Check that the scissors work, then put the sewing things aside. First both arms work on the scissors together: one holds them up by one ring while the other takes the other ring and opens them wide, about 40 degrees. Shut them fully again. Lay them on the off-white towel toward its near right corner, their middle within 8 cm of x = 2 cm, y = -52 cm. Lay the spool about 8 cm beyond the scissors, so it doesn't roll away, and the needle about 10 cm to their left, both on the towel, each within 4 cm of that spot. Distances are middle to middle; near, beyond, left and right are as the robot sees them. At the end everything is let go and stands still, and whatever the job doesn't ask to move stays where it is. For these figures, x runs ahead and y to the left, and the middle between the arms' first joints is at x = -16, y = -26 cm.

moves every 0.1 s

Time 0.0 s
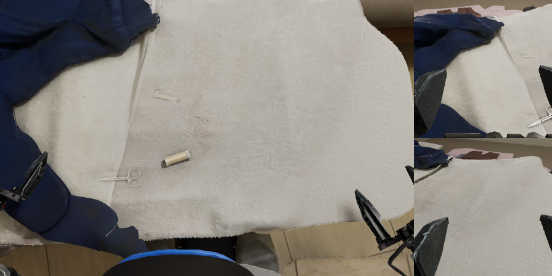C575 R570634271460527587591502541083e555642205 L429637284533530590594499466083e441648218

L503502500500505503460
L505504499499510506460
L509506498499516509460
L511507498499519512464e484487489
L513509498499520512476e482485488
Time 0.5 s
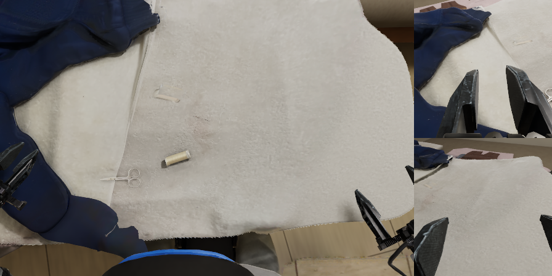C575 R570634271460527587591502541083e555642205 L431639284543535583588506452022e438646217

L515507498500521512491
L515506500502521511500
L514507498501521512500
L512507498501520512500e484485499
L511508498501519513500e483482499
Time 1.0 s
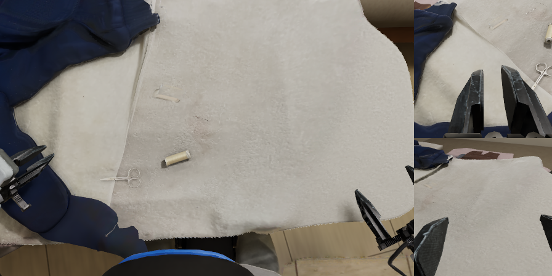C575 R570634271460527587591502541083e555642205 L438644282560548564563521425014e431640216

L512507498502520512500
L513506499503520511500
L512506498503520511500
L510507498502519513500e487484507
L509508498502519513500e486481507
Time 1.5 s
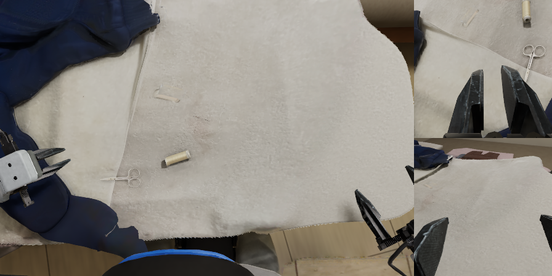C575 R570634271460527587591502541083e555642205 L444648281567558547536530412014e427636218

L511507498503520511500
L512506499504519509500
L511505499504519510500
L508507499503519512500e491484514
L508507499503520512500e490481515
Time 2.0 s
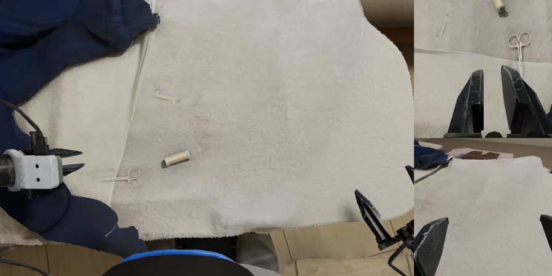C575 R570634271460527587591502541083e555642205 L449653279566570526498536407014e423631224

L509507499503520510500
L512505500504520507500
L510506499503519509500
L508507499503519510500e498489518
L508508499503520510500e498488518
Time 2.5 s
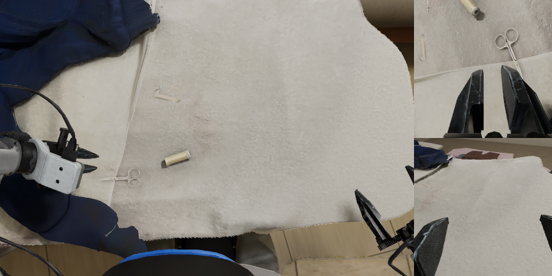C575 R570634271460527587591502541083e555642205 L454657278562578510467537413014e422627231

L508508499502520509500
L510507500502520508500
L508508500502519509500
L508508500502520509500e504493520
L508508499502520508500
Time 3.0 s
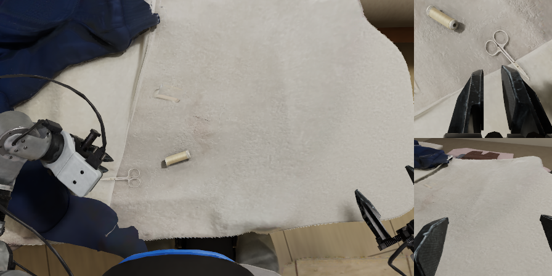C575 R570634271460527587591502541083e555642205 L458661277551586493437532429014e423625240

L508508499501520508500
L508509500501519508500
L508509501500520509500
L507510500500520508500
L505510500500520509500
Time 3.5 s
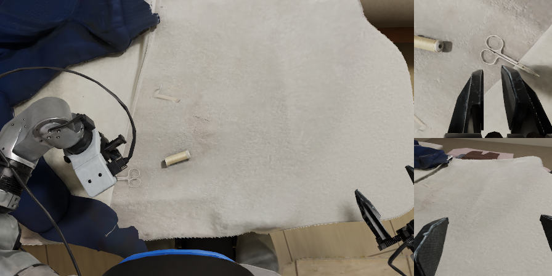C575 R570634271460527587591502541083e555642205 L461666276533592477412521457014e427622251

L505512500499520509500
L503512501500520509500
L500512502500518508500
L498507503500512506500
L498504505501510505500
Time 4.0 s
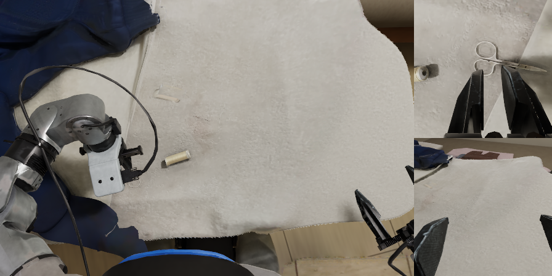C575 R570634271460527587591502541083e555642205 L462672275514594468402508482014e433621259

L499504505501509504500
L500504506501510504500
L500502506501508504500e510491512
L500502507502506503500e509490510
L500504505501505502500
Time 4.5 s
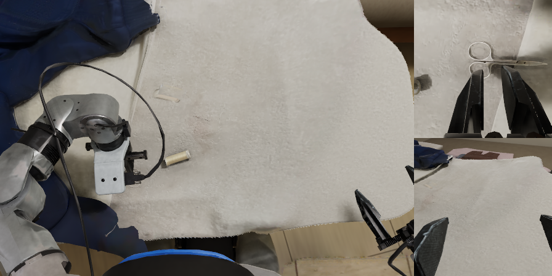C575 R570634271460527587591502541083e555642205 L461674275503594465400502496014e437619263

L500503505501503501500
L501499507
L502496508503499500500
L503495507503499499500e501492503
L504495507503499499500
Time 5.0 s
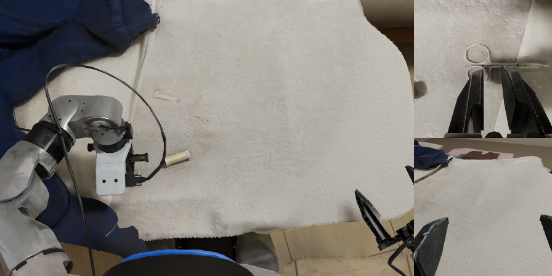C575 R570634271460527587591502541083e555642205 L461676275502593464400501498014e438620263

L502495507
L501497505
L501497504
L501498503
L501499502
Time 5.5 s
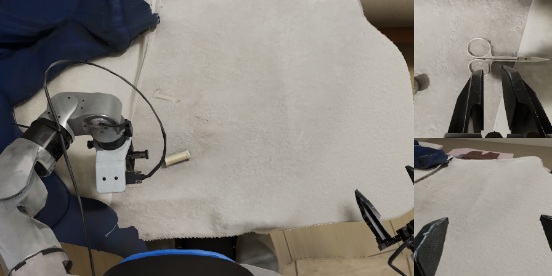C575 R570634271460527587591502541083e555642205 L461675276502594466400501497014e438618264

hold
hold
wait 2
L500501499
L500503499500501500500
L500504499
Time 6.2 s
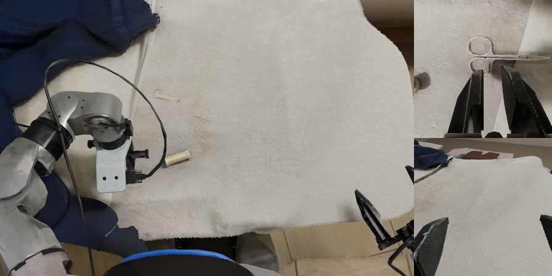C575 R570634271460527587591502541083e555642205 L461675277502594467400502497014e438618264

L500505499
L501505499e504494504
L501505499e504492505
L498505498
L498505496
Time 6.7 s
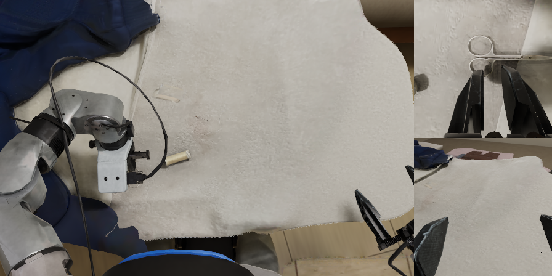C575 R570634271460527587591502541083e555642205 L461676277502594467400502498014e439616265

L499503498
L499503499
L499503499
L499503498
L500504497
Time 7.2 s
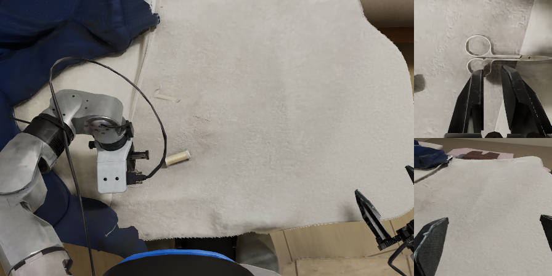C575 R570634271460527587591502541083e555642205 L461677277502595467400501498014e439616265

L500504497
L500503498e501498501
L500503498e501498502
L499503498
L499503497
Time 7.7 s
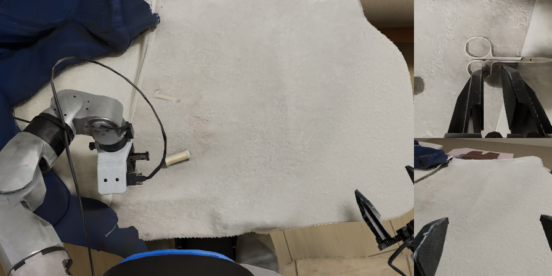C575 R570634271460527587591502541083e555642205 L461678277502594467400502498014e439616266

L500500500
hold
hold
hold
hold
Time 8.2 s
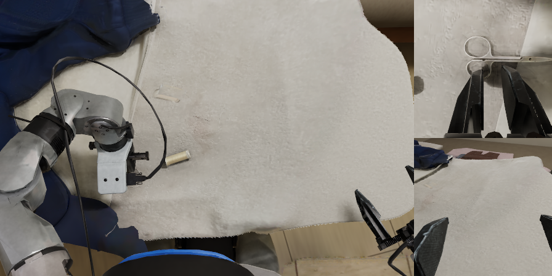C575 R570634271460527587591502541083e555642205 L461678277502594467400501498014e439616266

L502502499500500499487
L502503498499500499487
L501503498
L500503498
L500503498
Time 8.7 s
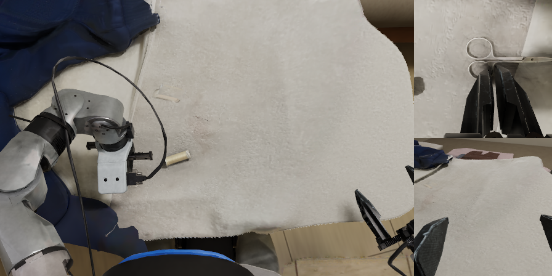C575 R570634271460527587591502541083e555642205 L461678277502594467400502498002e440616266

L501503498
L500503498
L500503498
L500503498
L501503498
L501503498
L501503498
L501503498
L501503498
R497500501500498499460 L501497498
R495500503501497497460 L501491498
R493500504501495496470 L500485498
R493499503501495496489e504492490 L500484500
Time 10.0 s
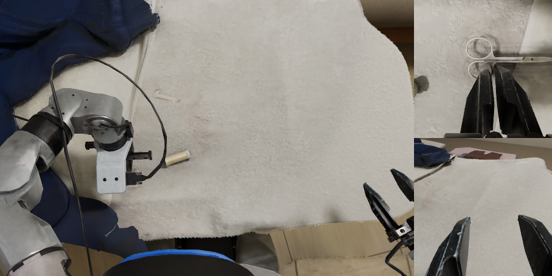C575 R569634272458528586590499544041e555642205 L461675276502594467400502498002e439614266

R492500504501495495500e505490488 L503484500500498498499
R489499505502494496500 L505484500500496497499
R488498507503493496500 L506483501500494496499
R489498505502493495500 L507482501500494495499
R491498504502494496500e506493494 L506485501500494496499
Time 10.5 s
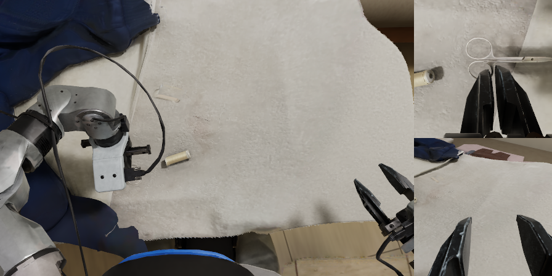C575 R565634273453529583586493551039e556640203 L463669277508594467400505492002e436610265

R491499504501495495500e506492493 L510487501500494495499e498487500
R489499505502494496500 L513489502499493495499e500488501
R489498506502494496500 L515489502499491494499
R489498506502494495500 L515490501499491494499
R491499505502495495500 L514490502500492494499
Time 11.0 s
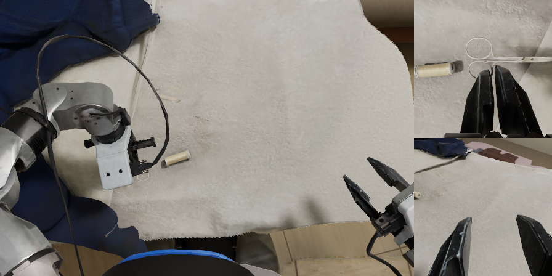C575 R560634276448531580580486558039e558638202 L468665277518593468403512481002e436606264

R491500505502495496500e506494498 L515490503500492494499
R491499505501495495500e507493497 L517490504500491493499
R490499505501494496500 L518490505500491493499
R490498505502494496500 L518490505501491493499
R491499504502495496500 L517490504501492494499
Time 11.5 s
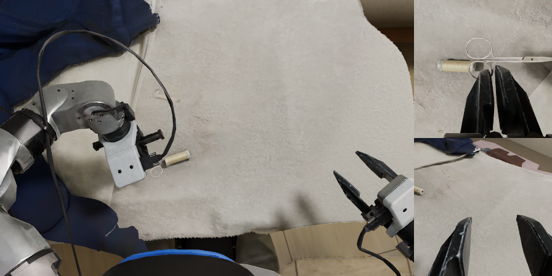C575 R556634278444533576575481563039e561636202 L474663278528591470406518470002e435606264

R491499504502495495500 L517490504501492494499
R491499505502495495500 L518490505500492493499
R490499506502494495500 L518489505501491493499
R490499505502494495500 L519489505501491493499
R491499505502495495500e507495502 L517489504501492493499
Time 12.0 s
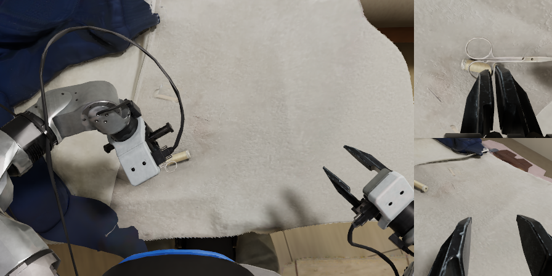C575 R552634280440535572569475568039e562637204 L481660279538589474412525459002e434605263

R491499505502495495500e508495502 L517489505500492493499
R491499505502495495500 L518489505500492493499
R490499505501494496500 L519489505501491493499
R490499505502494495500 L520488505501492493499
R491499505502495495500 L517489504501493494499
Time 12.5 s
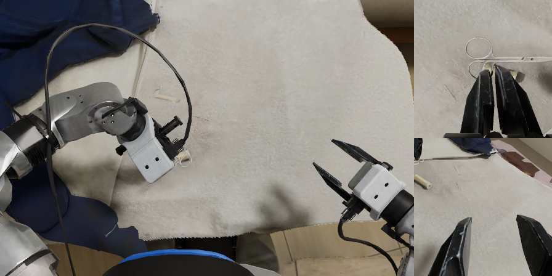C575 R548634282437538568560469574039e565635207 L488658281548585480421532448002e434604263

R492499505502496495500 L517489505501492493499
R491499505502495495500 L519488504501492493499
R491499505502495495500 L519488505501491493499
R491499505502494495500 L518488505500491493499
R492499505502495495500 L517489504500492493499
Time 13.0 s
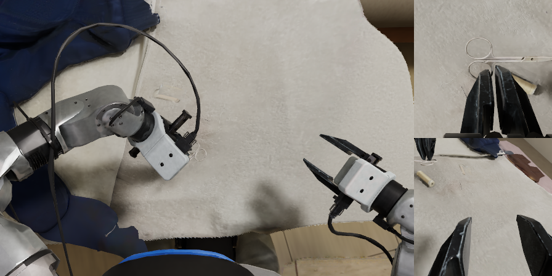C575 R543634284434541563552463577039e567634210 L495655283557581486431538438002e434604263

R491499505502495496500 L517488504501492493499
R491500506502495496500 L518488504501493493499
R491499506502495495500e509494508 L519488504501492493499e500505500
R491500506502495495500e509493508 L519488505501492493499e501506501
R492500505501495496500 L518488504501493493499
